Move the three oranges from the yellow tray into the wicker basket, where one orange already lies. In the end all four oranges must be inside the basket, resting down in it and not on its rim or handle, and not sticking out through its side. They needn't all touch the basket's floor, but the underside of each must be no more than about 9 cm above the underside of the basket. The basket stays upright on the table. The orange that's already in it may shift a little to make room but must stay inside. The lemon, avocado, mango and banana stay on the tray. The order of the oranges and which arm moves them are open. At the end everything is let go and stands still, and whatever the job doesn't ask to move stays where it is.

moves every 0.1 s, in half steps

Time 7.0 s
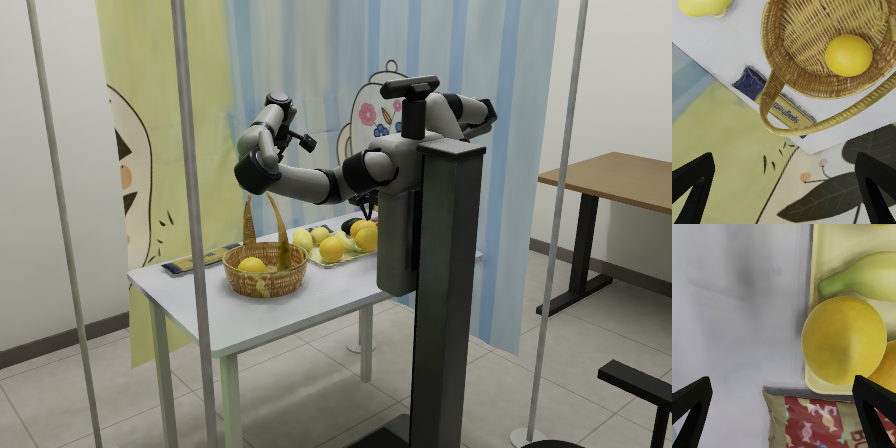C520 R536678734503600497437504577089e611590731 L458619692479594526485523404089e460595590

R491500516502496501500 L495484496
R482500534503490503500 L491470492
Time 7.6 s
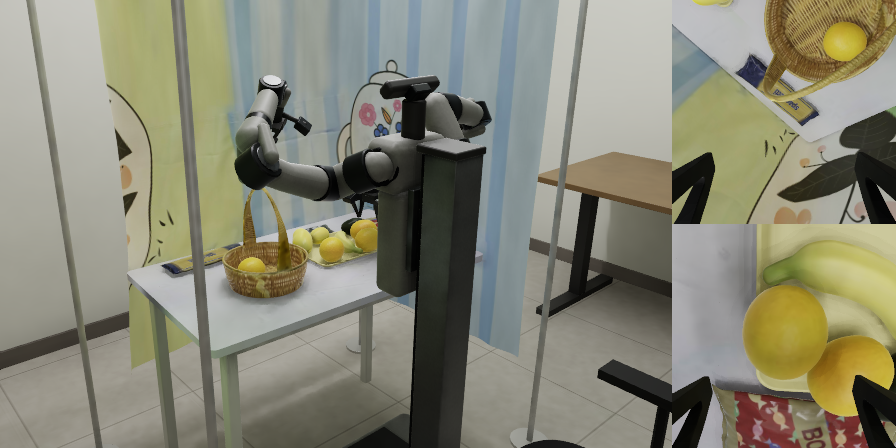C520 R530681746501600499430501572089e607592733 L455606689479594527485524404089e461592590

R493520502 L495482493
R493504502 L500496494
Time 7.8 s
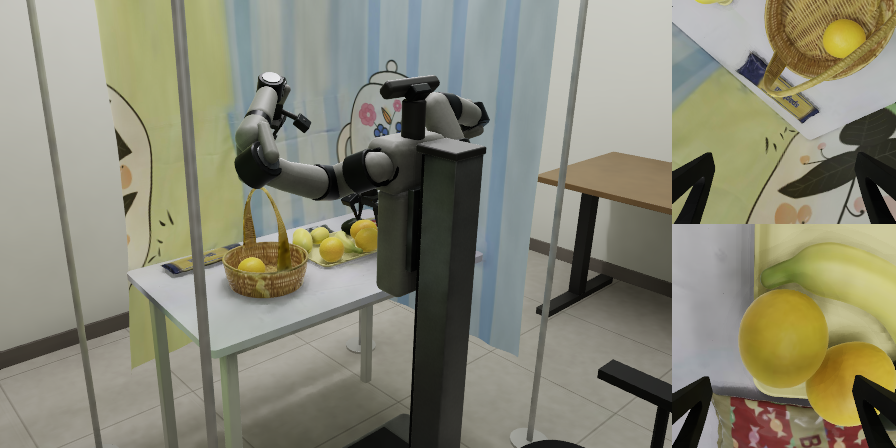C520 R529682746501600499430501571089e606593733 L455605689479594527485524404089e461591590

L500500494
L500500494
hold
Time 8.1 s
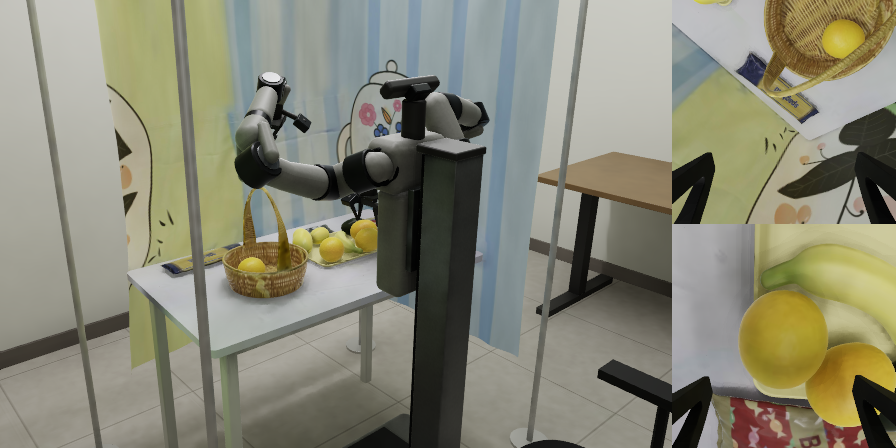C520 R529682746500600499430501571089e606593733 L455605689479594526485523404089e461591590

hold
hold
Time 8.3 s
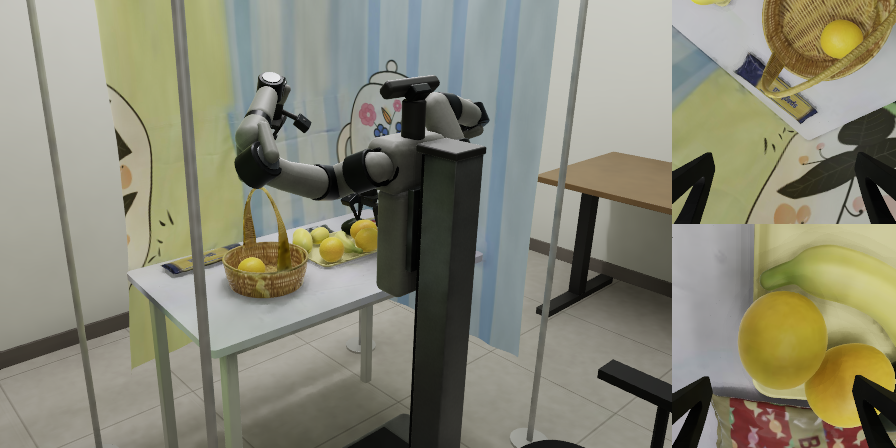C520 R529682746500600499429501571089e606593733 L455605689479594526485523404089e461591590

hold
hold
R503516500503500505500
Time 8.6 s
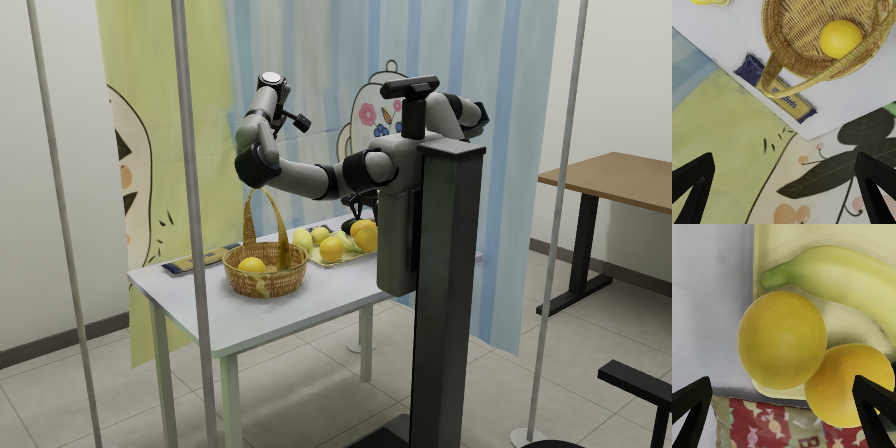C520 R528682746499600500429499571089e606593733 L455605688479594526485523404089e461591590

R506532500508500509500
R511556496508500506500
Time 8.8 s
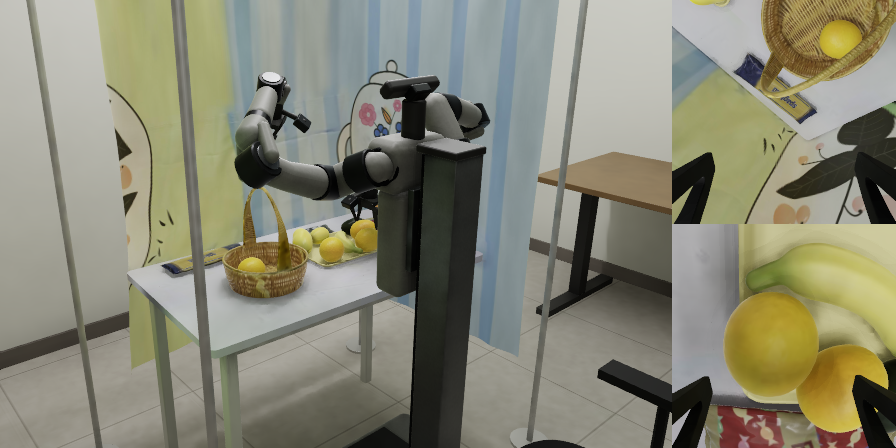C520 R528684747496600503430495571089e606594733 L455605688479594526485523404089e461591590

R509568495508500506500
R503562497506500505500
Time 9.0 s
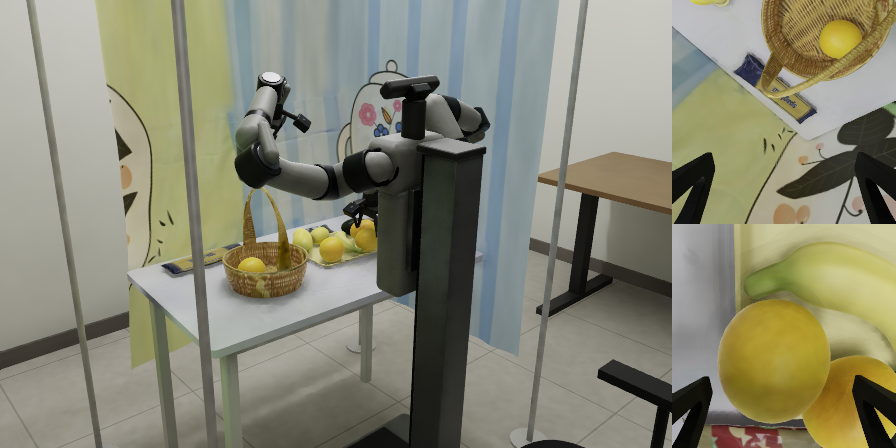C520 R529692747493600507430490570089e606598733 L455605688479594526485523404089e461591590

R503554500
R500538500
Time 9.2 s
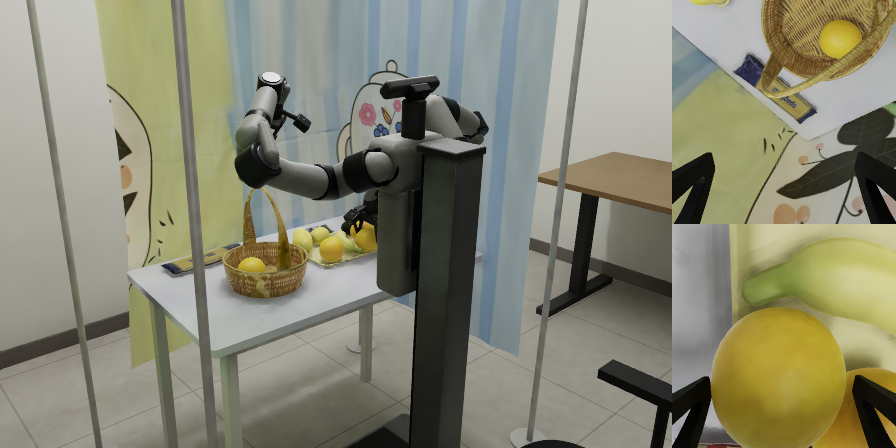C520 R529697747493599507430490571089e606601734 L455605688479594525485523404089e461591590

R498526499
R497512500499500502494
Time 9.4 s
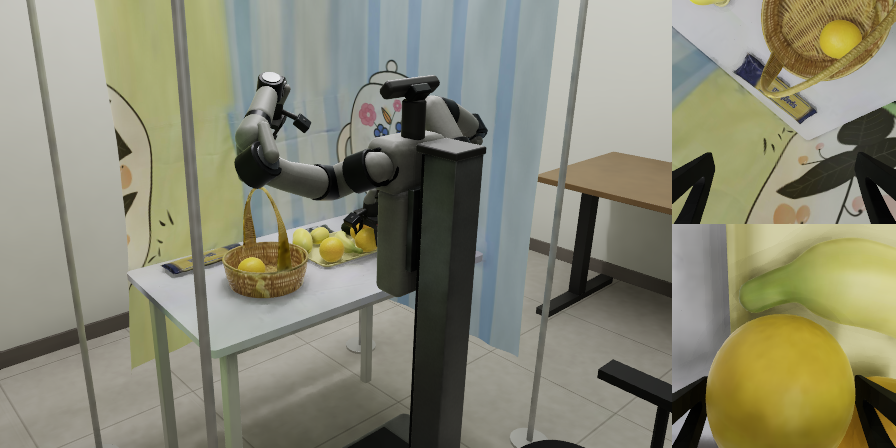C520 R529699747493599507430490570088e605602734 L455605688479594525485523404089e461591590

R499506502500500500494
R500500503500500500488
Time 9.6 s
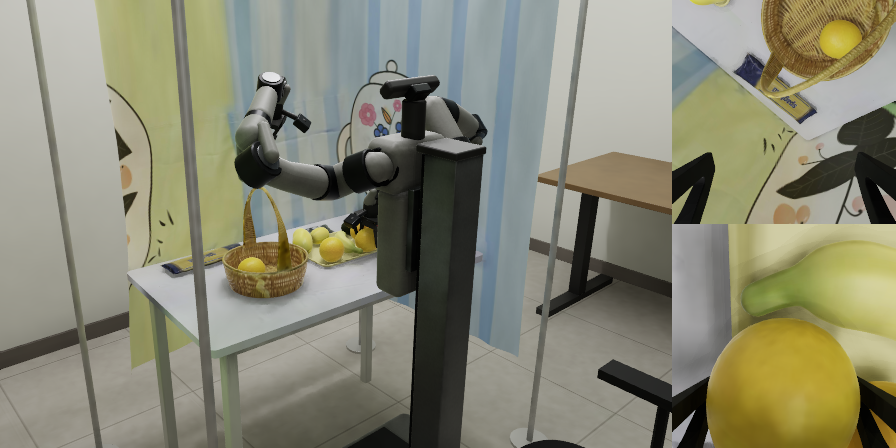C520 R529700747493600506430490570082e605603734 L455605688479594525485523404089e461591590

R500498503500500500488
R500498503500500500488
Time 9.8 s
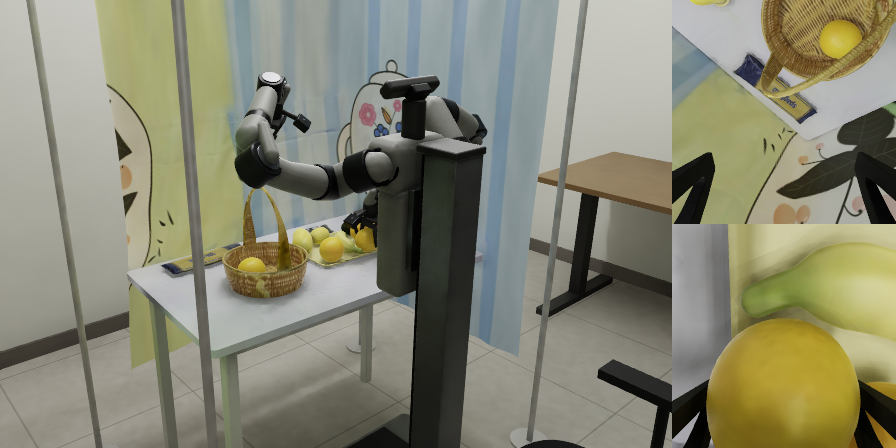C520 R529700746492600506429490570077e605603734 L455605688479594525485523404089e461591590

R500500503500500500488
R499500502500500500488
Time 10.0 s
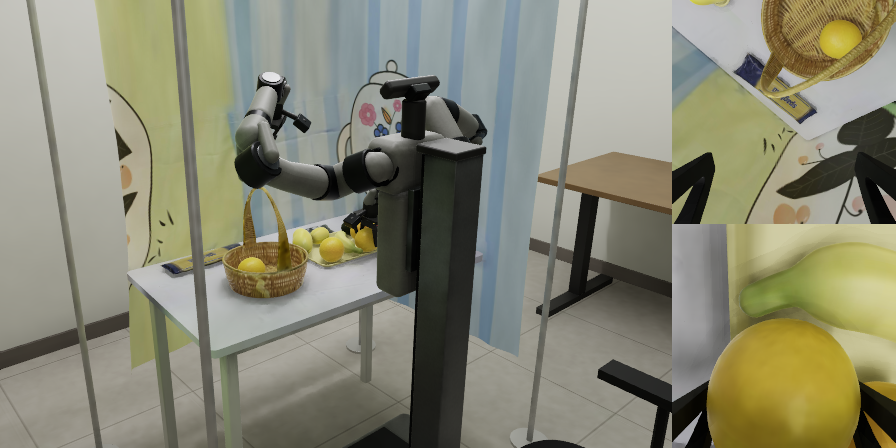C520 R528700747492599506429490570076e605603734 L455605688479594525485523404089e461591590

R500500500500500500494
R502500501500500500494
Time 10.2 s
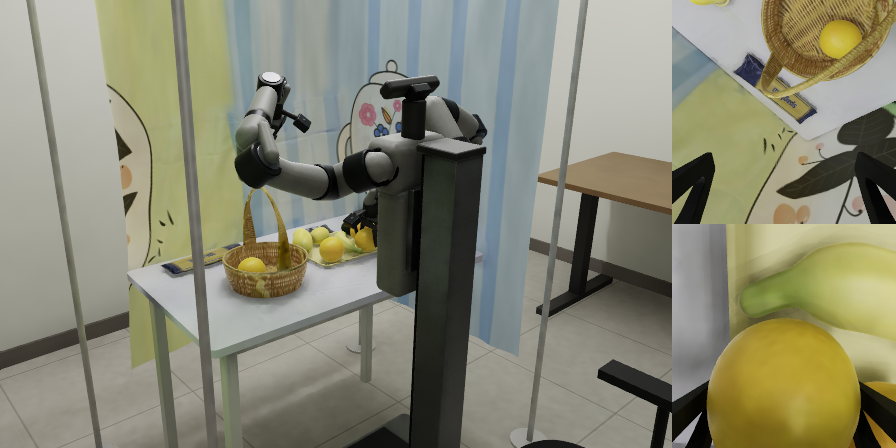C520 R528700747492599506430490570076e605603734 L455605688479594525485523404089e461591590

R502500501500500500494
R498486499500500500504
R498472499
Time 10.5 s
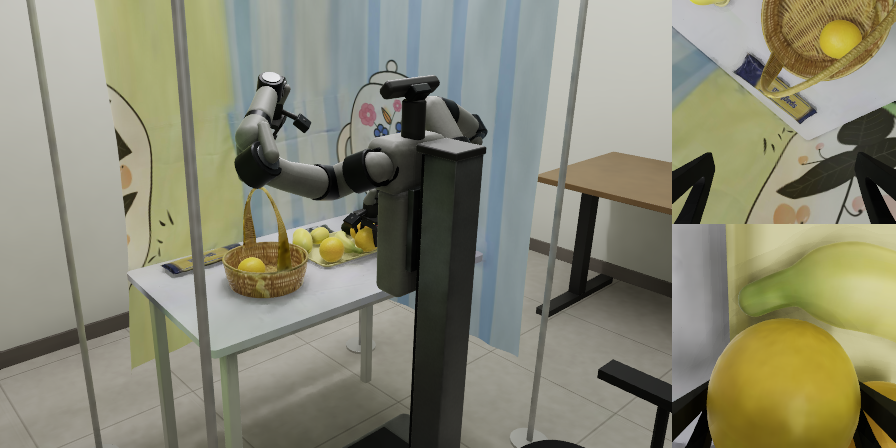C520 R529700747492599506430490570076e605603734 L455605688479594525485523404089e461591590

R491446492500492500500
R483426486499484502500
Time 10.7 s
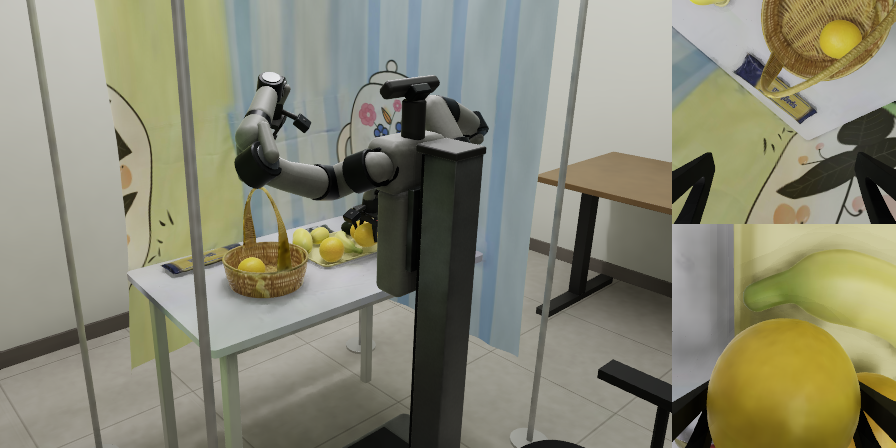C520 R527693746492599506427490568076e606599734 L455605688479594525485523404089e461591590

R461420465497466503500
R450424448497454503500
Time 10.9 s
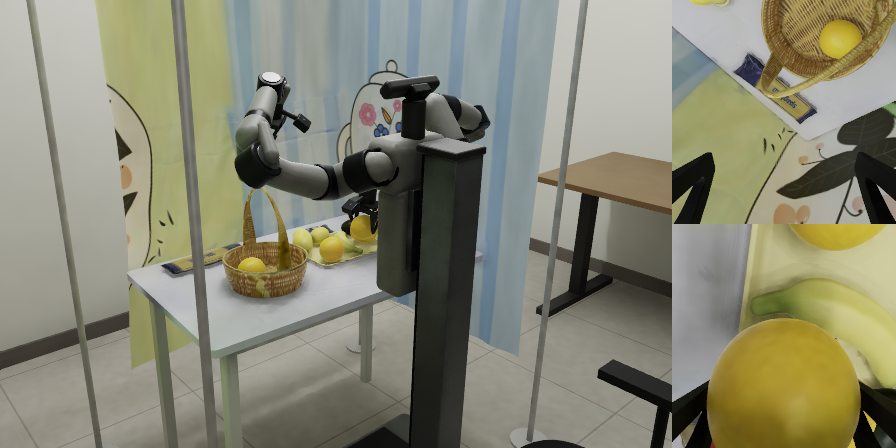C520 R523686742490599503419490558076e606595733 L455605688479594525485523404089e461591590

R433436428495442503500
R419444416493436505500
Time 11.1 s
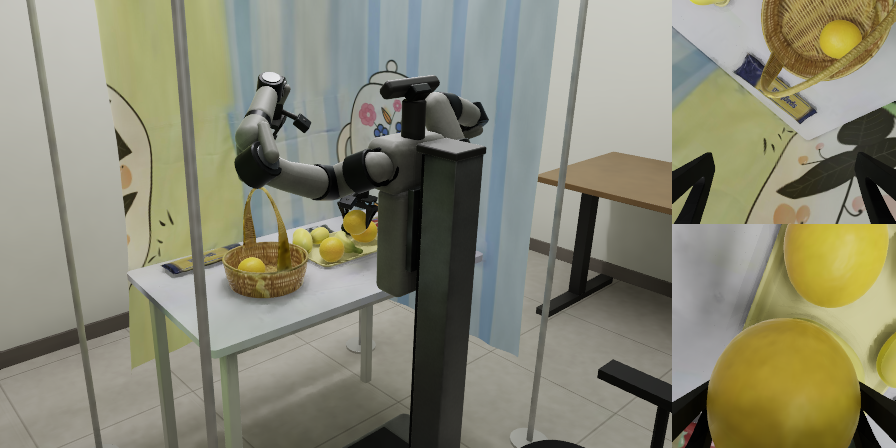C520 R516680735488599499409490540076e604593734 L455605688479594525485523404089e461591590

R414460409492432506500
R410466411494428508500
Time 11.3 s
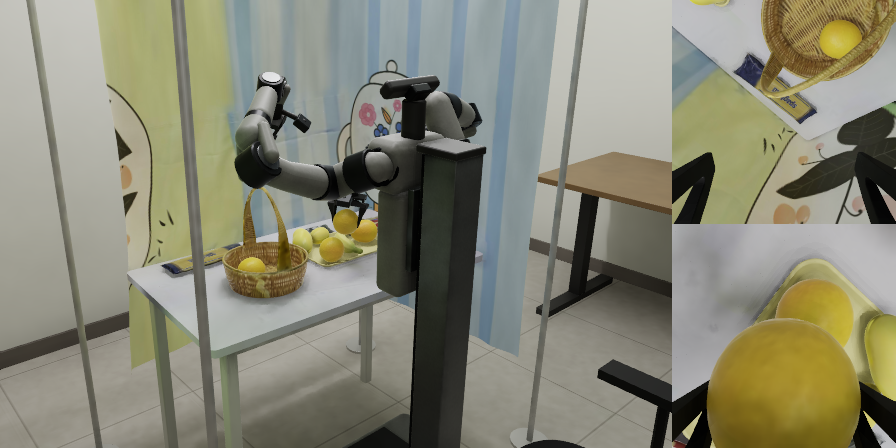C520 R510677727487599494403489522076e601594735 L455605688479594525485523404089e461591590

R407474414494426508500e424518519
R410482414495426506500e409526518
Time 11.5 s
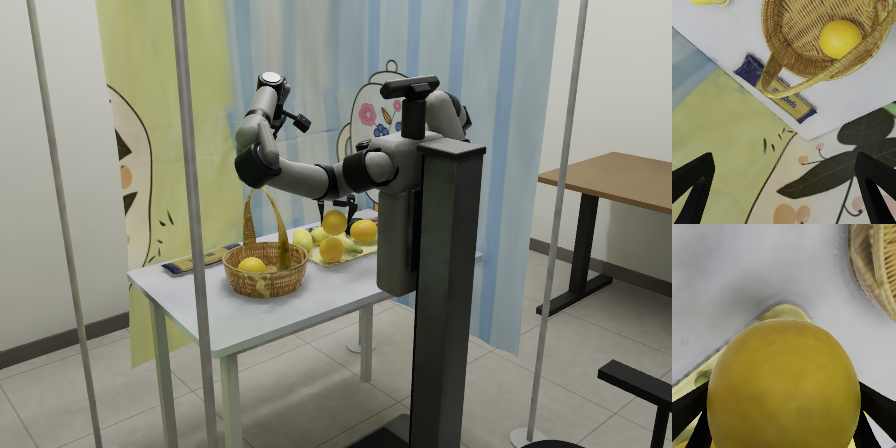C520 R501674718487598487401486496076e594596737 L455605688479594525485523404089e461591590

R408486410495428506500
R407488406494428508500
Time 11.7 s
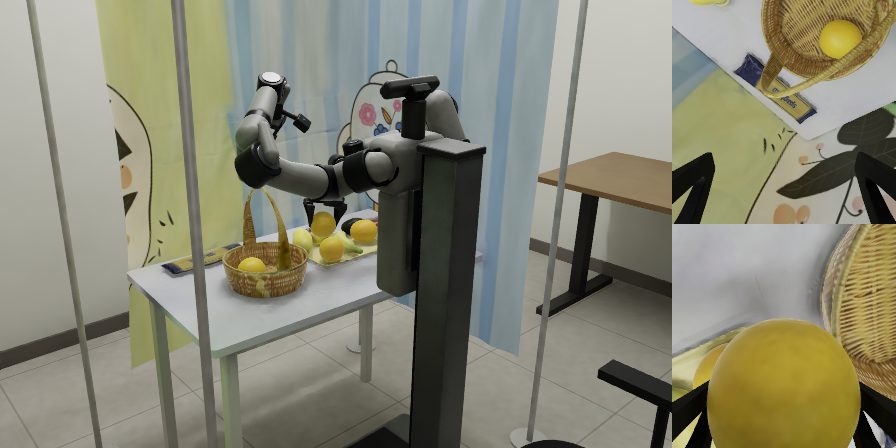C520 R492673709488598483406484471076e584599738 L455605688479594525485523404089e461591590

R410498406492434506500
R414504404492438504500
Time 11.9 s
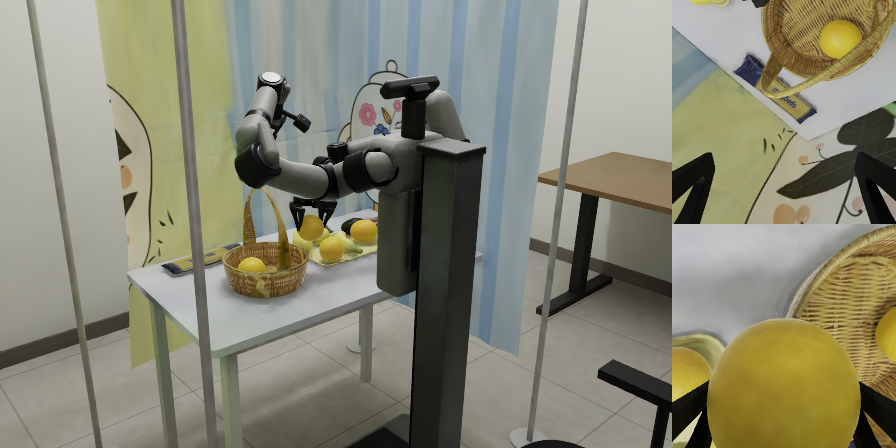C520 R483672701490597478416480450076e573604738 L455605688479594525485523404089e461591590

R426506414495446503500
R435502425493452505500
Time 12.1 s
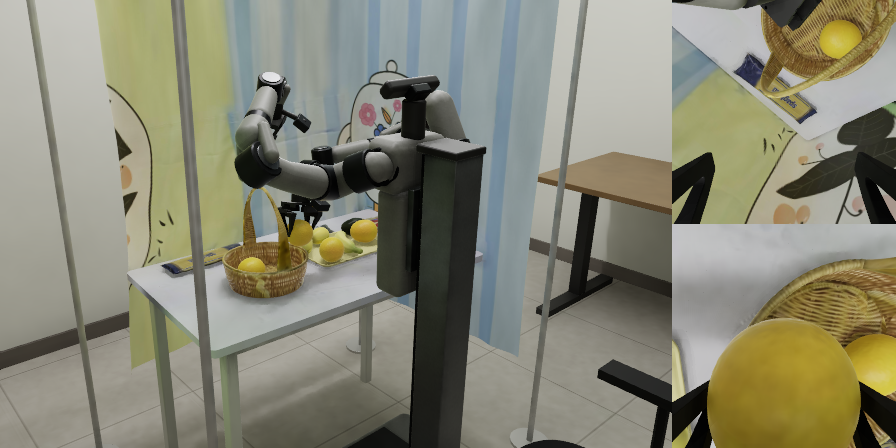C520 R474673691495596473430477432076e559610735 L455605688479594525485523404089e461591590

R454504446496470502500
R469504466499488502500
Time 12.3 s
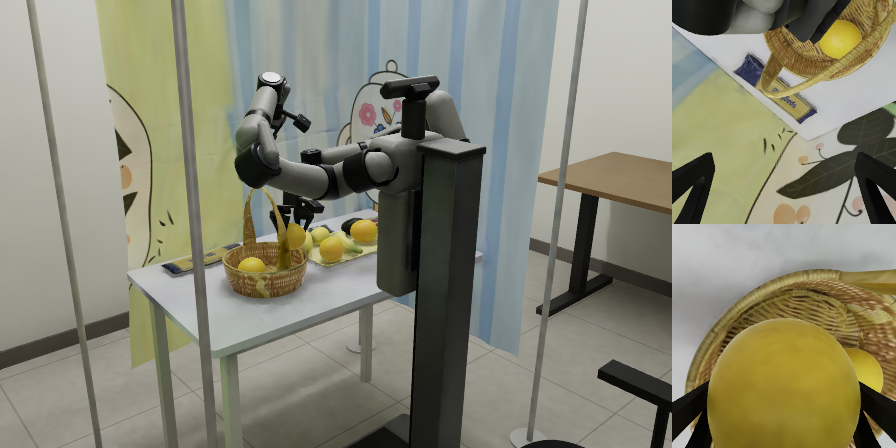C520 R470674686496596472436476427076e553612732 L455605688479594525485523404089e461591590

R487502481
R497502495
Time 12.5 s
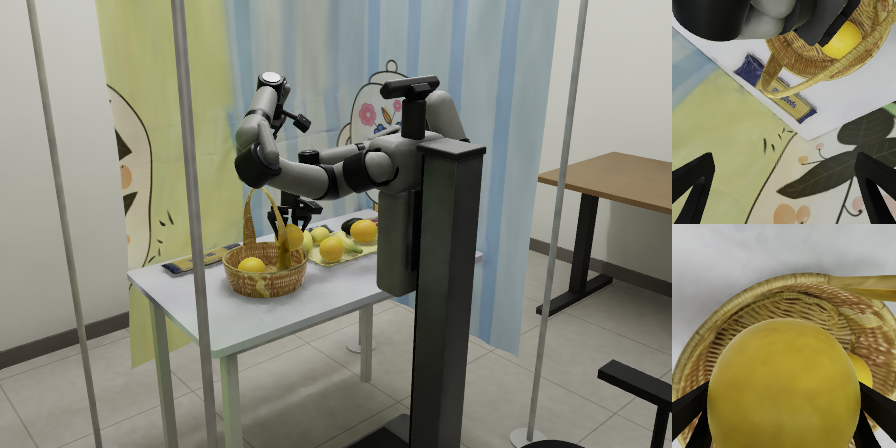C520 R469674685496596471437475426076e552612732 L455605688479594525485523404089e461591590

hold
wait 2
R492510491
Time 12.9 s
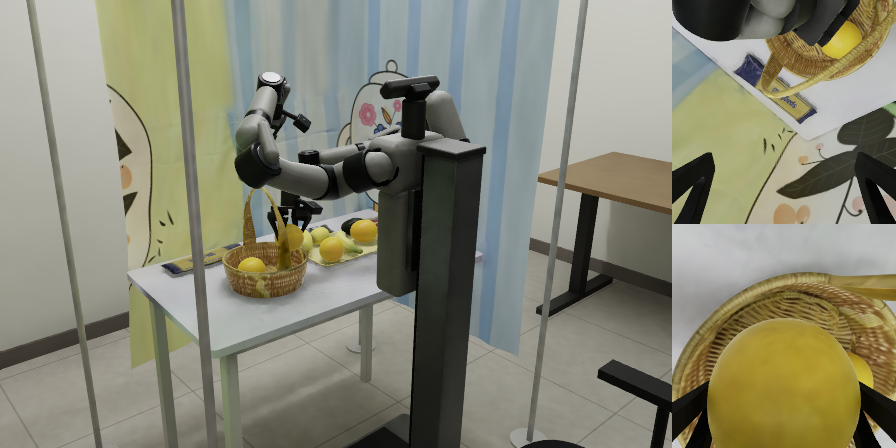C520 R468674685496596472437476426076e551613731 L455605688479594525485523404089e461591590

R483520480
R475544468
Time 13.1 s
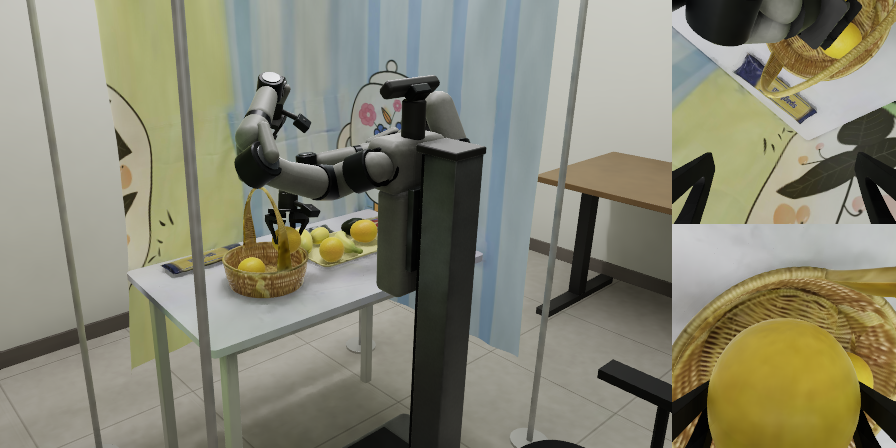C520 R466676684496596472437476426076e549614730 L455605688479594525485523404089e461591590

R469562459
R479572459
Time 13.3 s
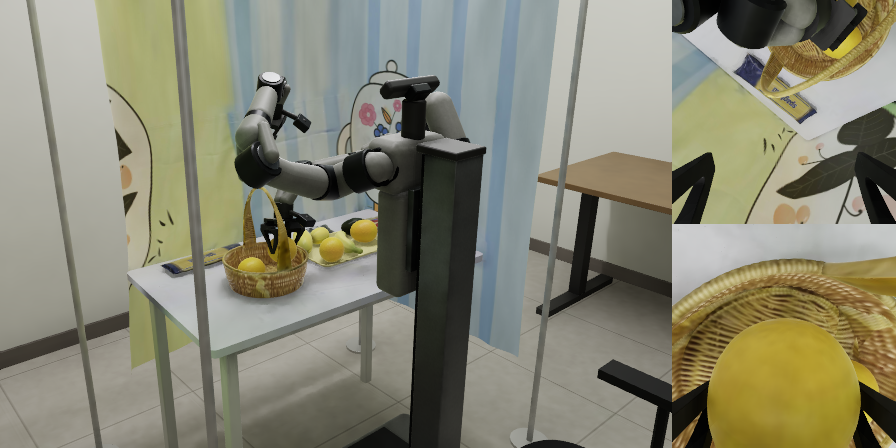C520 R463684681496596473437477426076e546618727 L455605688479594525485523404089e461591590

R484566463
R491554474
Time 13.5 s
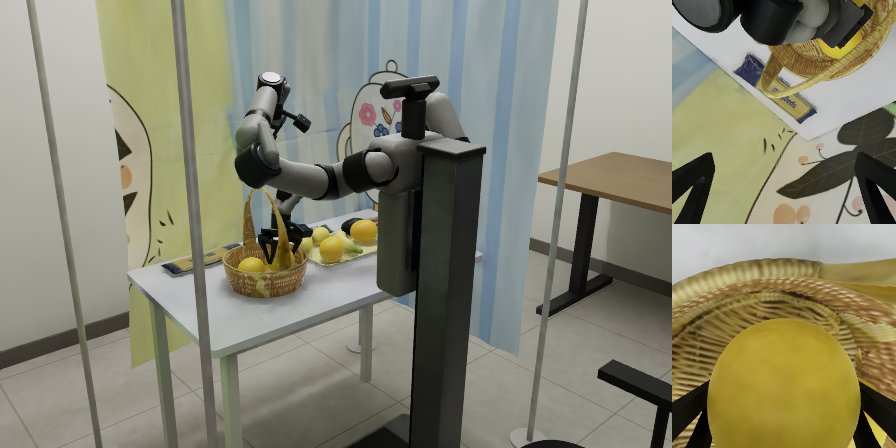C520 R462690678496596473437477426076e543622724 L455605688479594525485523404089e461591590

R498546477
R501532483
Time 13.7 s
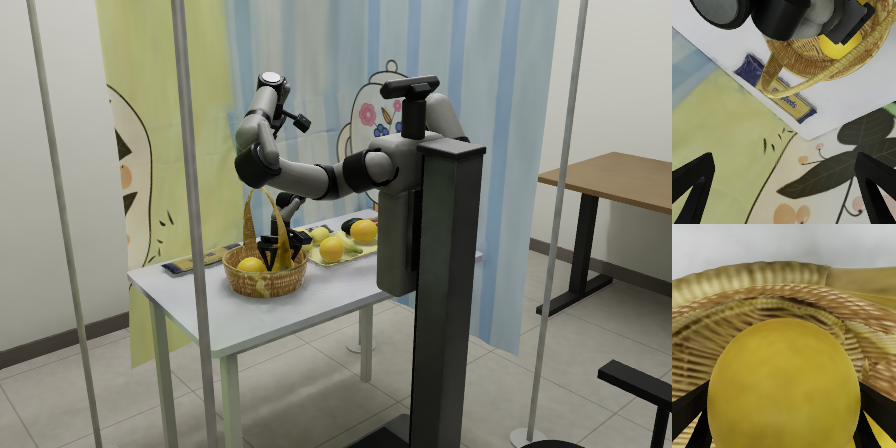C520 R461694677496596472437476426076e543624723 L455605688479594525485523404089e461591590

R502524486
R501512490500500500514
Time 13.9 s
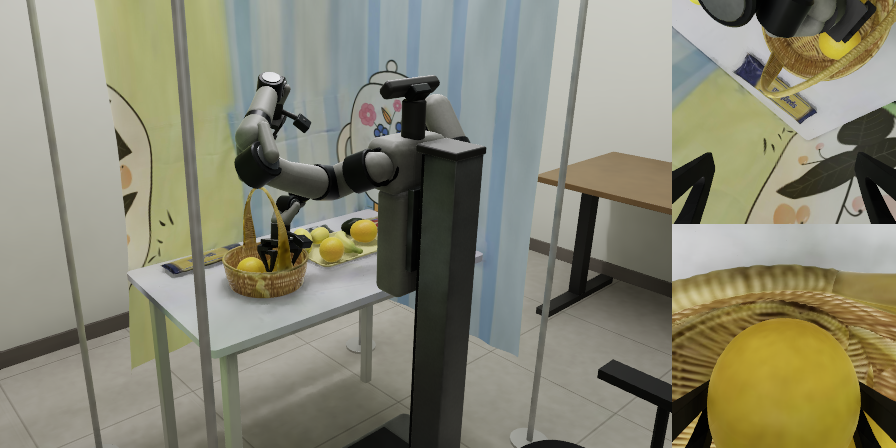C520 R462696676496596472437476426077e542625722 L455605688479594525485523404089e461591590

R501506493500500500515
R500502494500500500510
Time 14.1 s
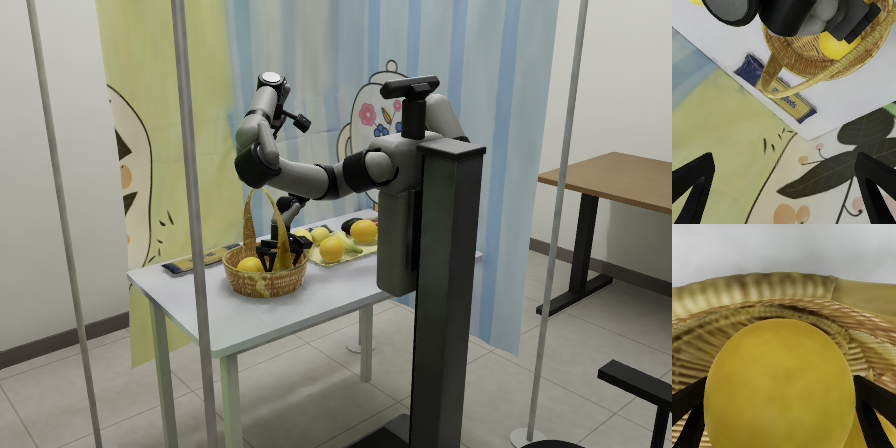C520 R462696676497596472437476426088e542625722 L455605688479594525485523404089e461591590

hold
hold
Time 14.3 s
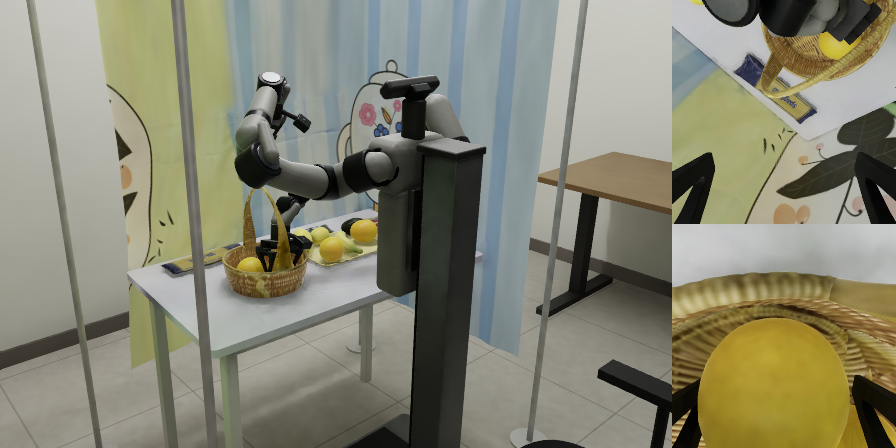C520 R462696676496596472437476426089e542625722 L455605688479594525485523404089e461591590

hold
hold
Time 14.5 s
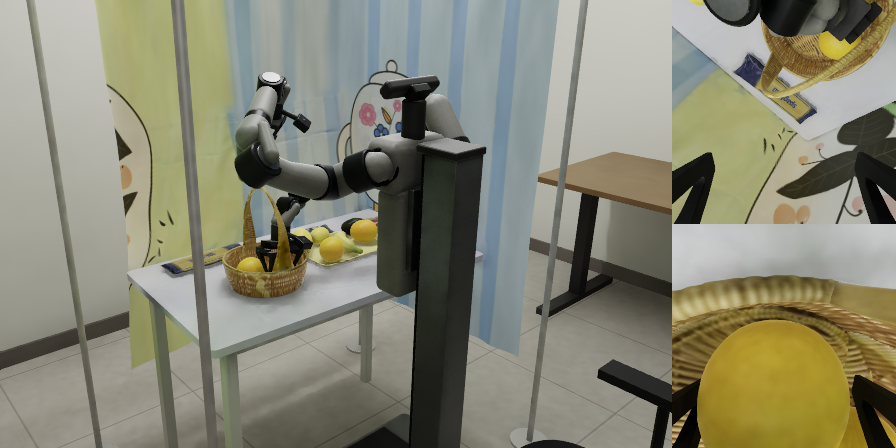C520 R462696675497596473437477426089e542625722 L455605688479594525485523404089e461591590

hold
hold
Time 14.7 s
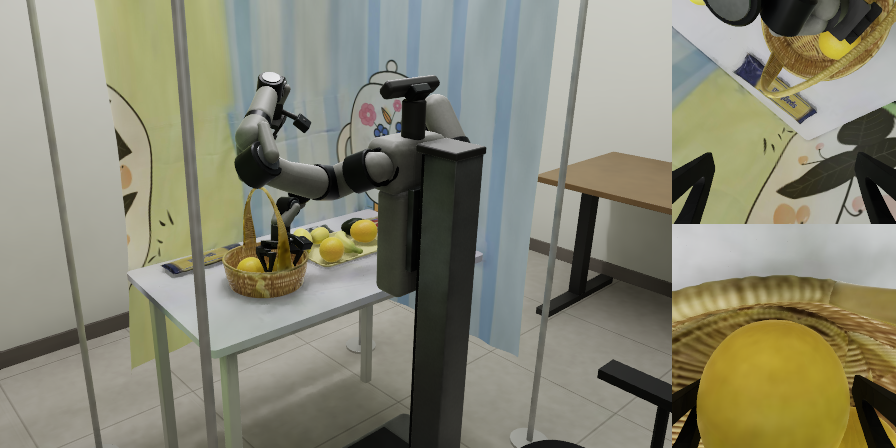C520 R462696675497596473437477426089e542625722 L455605688479594525485523404089e461591590

hold
R500484503
R499470507
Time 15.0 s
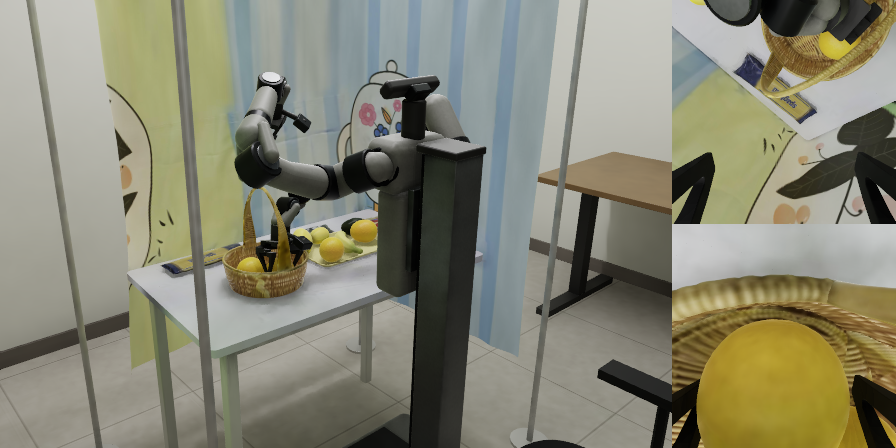C520 R462696675497596472437476426089e542624722 L455605688479594525485523404089e461591590

R508442522
R516422540
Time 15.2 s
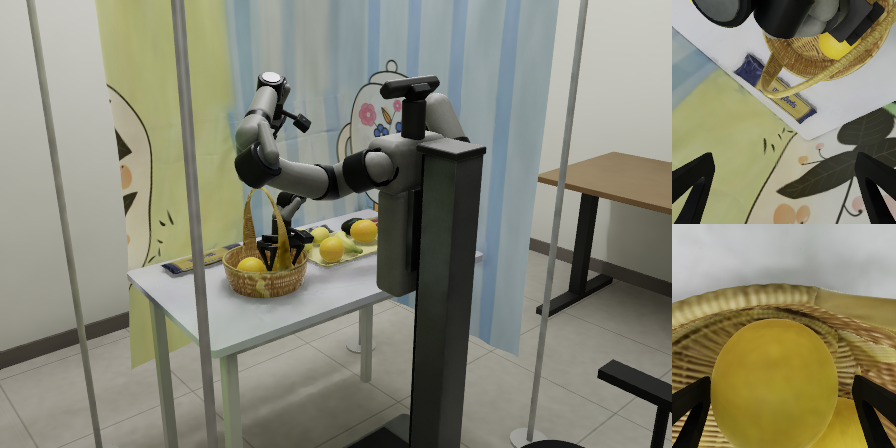C520 R463690676497596471438476426089e544622724 L455605688479594525485523404089e461591590

R536418572504514498500
R556424592507524495500
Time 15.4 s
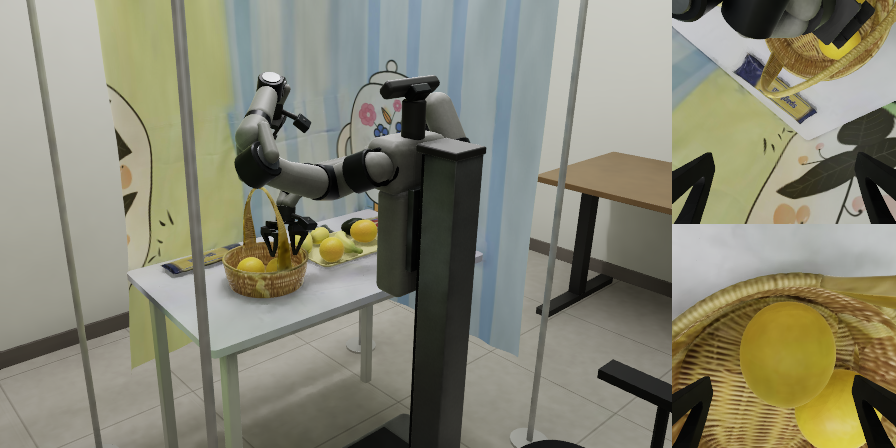C520 R467682682496596472434476429089e550617729 L455605688479594525485523404089e461591590

R578446613512542492500
R583458622516556490500
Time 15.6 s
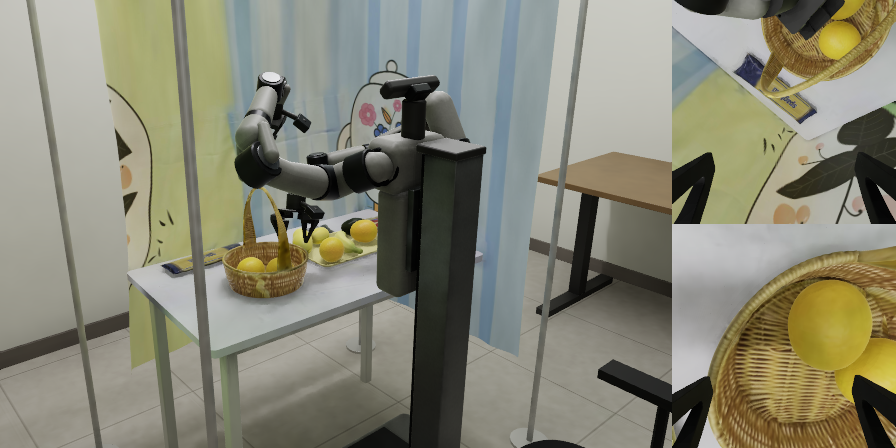C520 R473677693493597477422480440089e560611735 L455605688479594525485523404089e461591590

R591474621517562486500
R596486619519566484500
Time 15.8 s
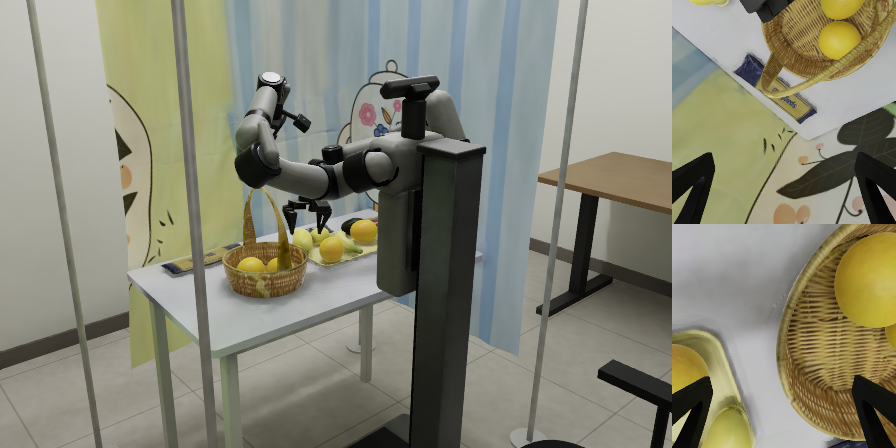C520 R482675705493599484410487459089e571605738 L455605688479594525485523404089e461591590

R591496613517566486500
R587500605516564487500
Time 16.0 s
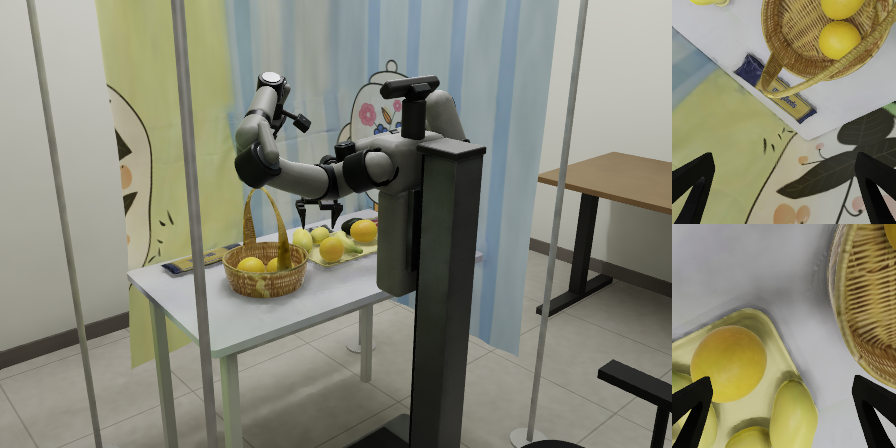C520 R491675716496600492402494481089e579600738 L455605688479594525485523404089e461591590

R566514579513556488500
R549522557511548491500
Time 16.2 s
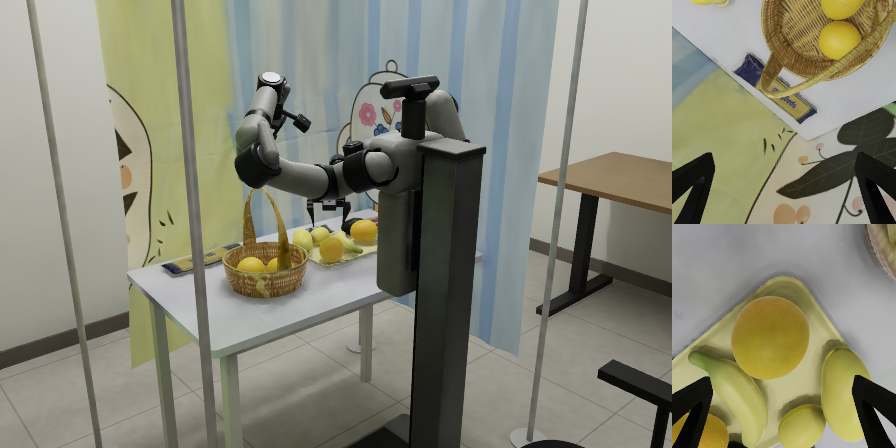C520 R497678725499600498400499501089e584598738 L455605688479594525485523404089e461591590

R523528525507526495500
R509530505503508500500
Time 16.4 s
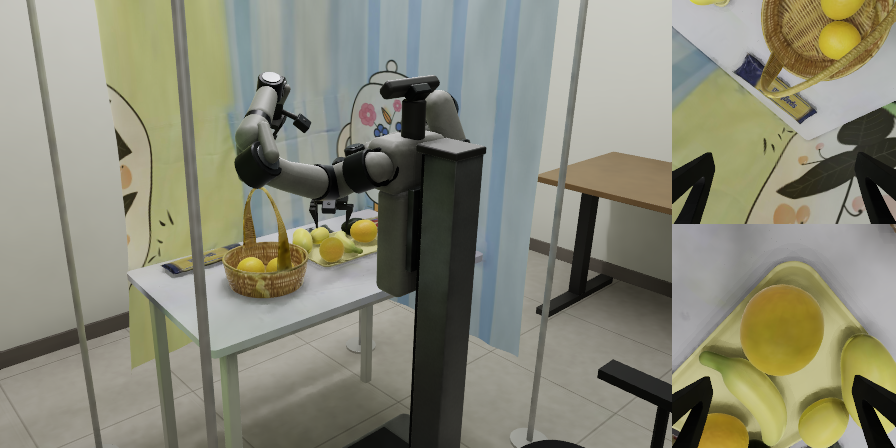C520 R499680726500600499400500508089e585598738 L455605688479594525485523404089e461591590

R502520501
R501508498
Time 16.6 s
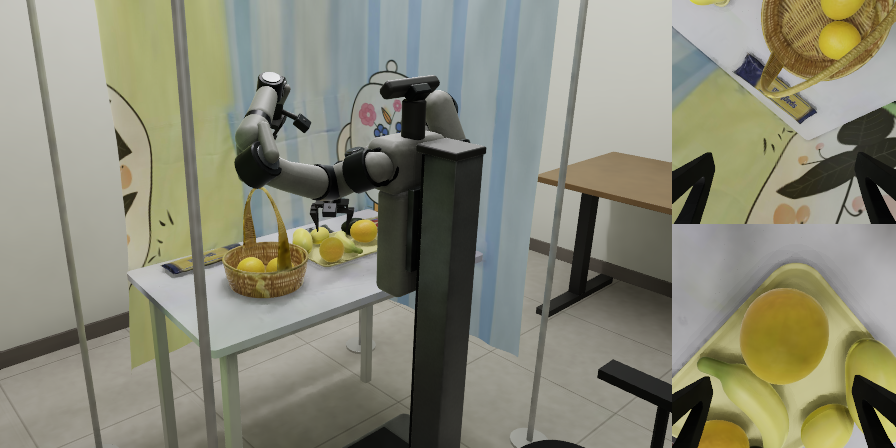C520 R499682726500600500400500508089e585600738 L455605688479594525485523404089e461591590

hold
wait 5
R497514500
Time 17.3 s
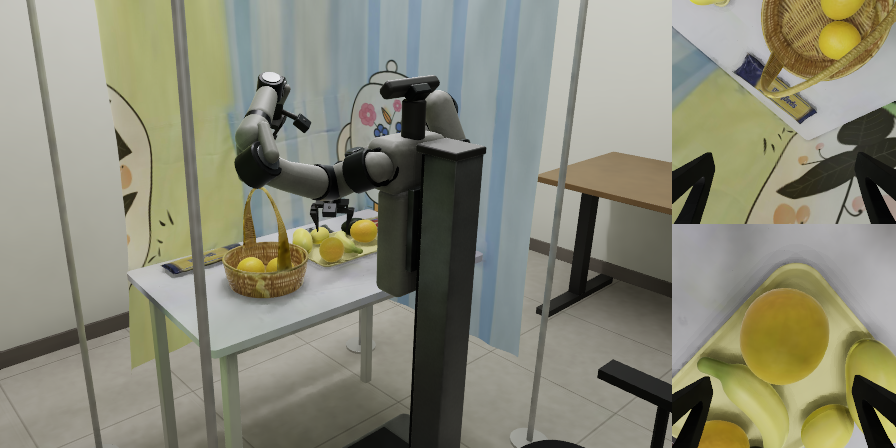C520 R499682726500600500400500508089e584600738 L455605688479594525485523404089e461591590

R498530499
R501554496
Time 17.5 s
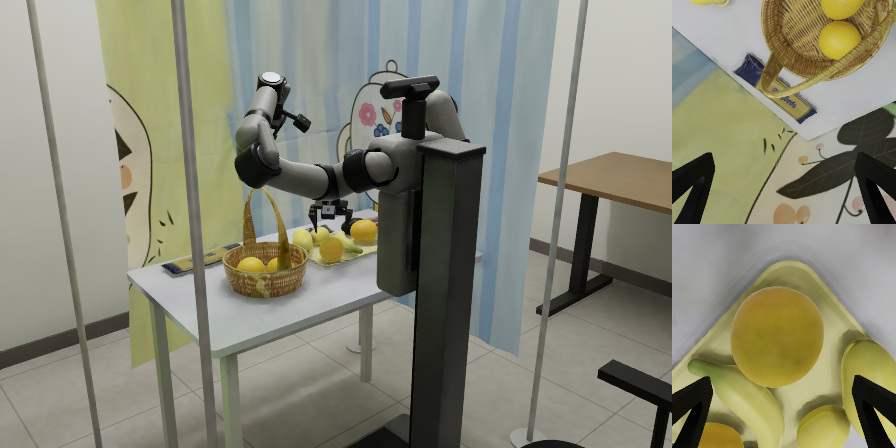C520 R498684727499600501400499508089e584601738 L455605688479594525485523404089e461591590

R506572492
R505568494
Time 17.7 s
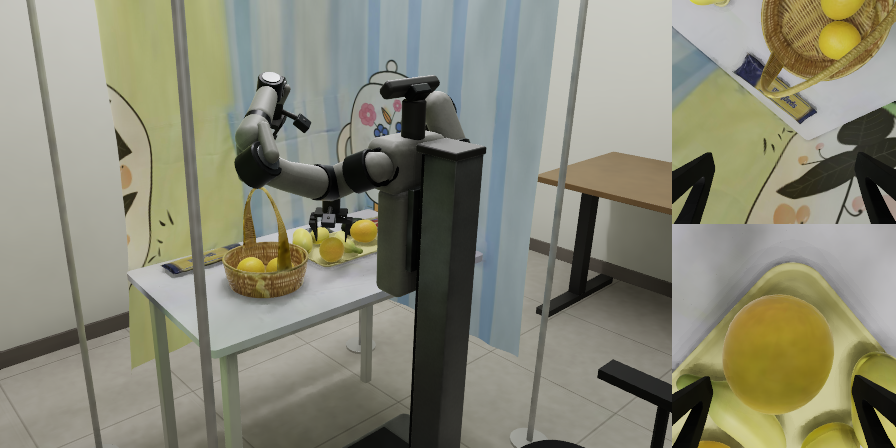C520 R499692727499600500400499509089e582605738 L455605688479594525485523404089e461591590

R504556493
R501538496
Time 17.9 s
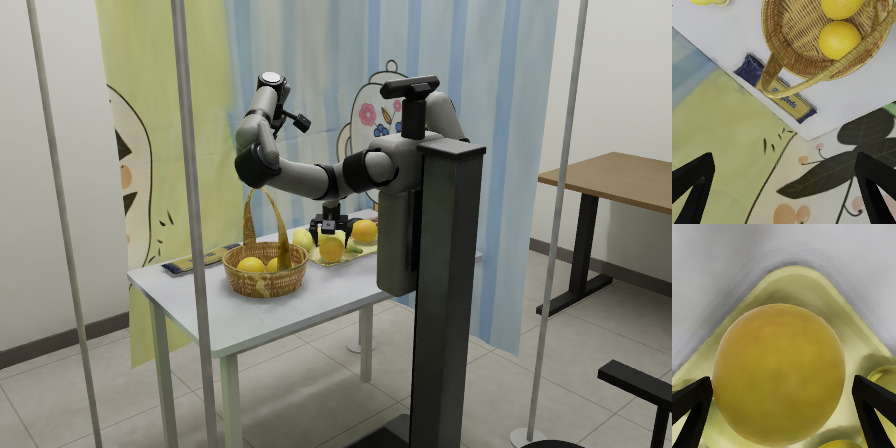C520 R498697727499600500400499509089e581608738 L455605688479594525485523404089e461591590

R502528494
R504516493497498497494
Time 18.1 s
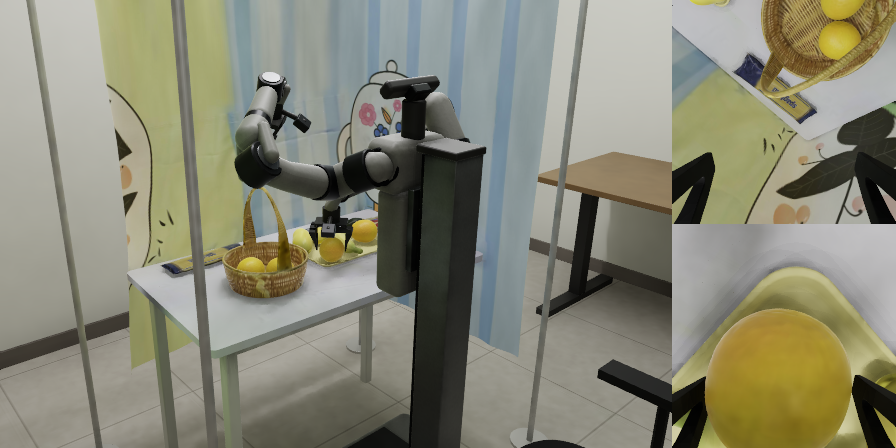C520 R498699727499600500400499510088e581609738 L455605688479594525485523404089e461591590

R504508493498498499494
R502504494498498499488
